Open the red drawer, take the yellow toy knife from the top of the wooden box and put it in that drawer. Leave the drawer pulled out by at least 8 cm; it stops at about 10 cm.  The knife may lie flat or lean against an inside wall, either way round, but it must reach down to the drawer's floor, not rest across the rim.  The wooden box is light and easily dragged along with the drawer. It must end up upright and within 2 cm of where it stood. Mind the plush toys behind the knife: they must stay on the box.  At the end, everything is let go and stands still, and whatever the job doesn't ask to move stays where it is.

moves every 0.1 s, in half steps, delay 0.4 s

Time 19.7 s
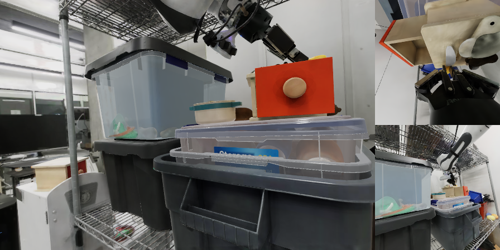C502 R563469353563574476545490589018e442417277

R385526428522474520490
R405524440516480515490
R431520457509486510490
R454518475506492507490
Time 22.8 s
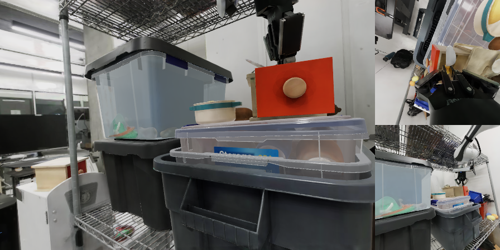C502 R546483338517597517517480596018e437406258

R521514506501488518490
R519510507499494513490
R512506509496496509490
R506504511497498507490
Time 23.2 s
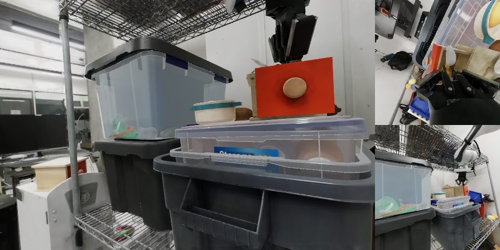C502 R547484338508598519512480597018e441408260

R504502512496498505490
R503502508496500505490
R506502507
R509500504
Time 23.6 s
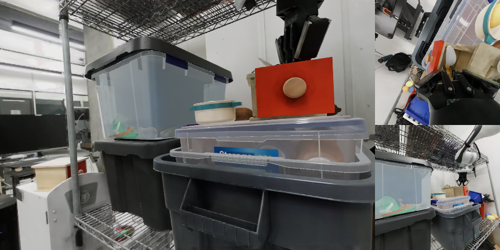C502 R549485338504598520509479597018e445410261

R507498503
R504496500
R501496498
R500498496
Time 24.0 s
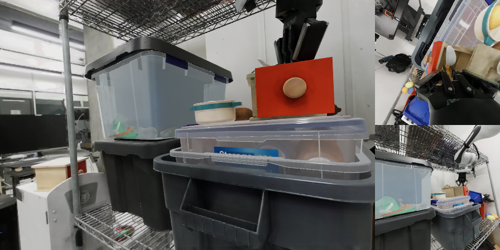C502 R549486339501598519509481598018e446412262

R500500496
R498500495
R497500497
R497500497
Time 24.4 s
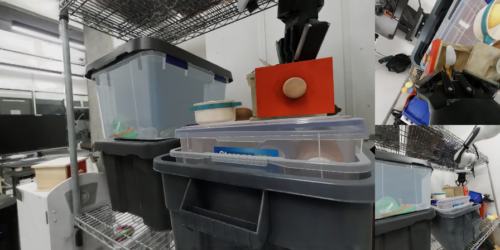C502 R550485339501598519509480598018e447412262

hold
R496500499
R496500499
R496500499500500500515
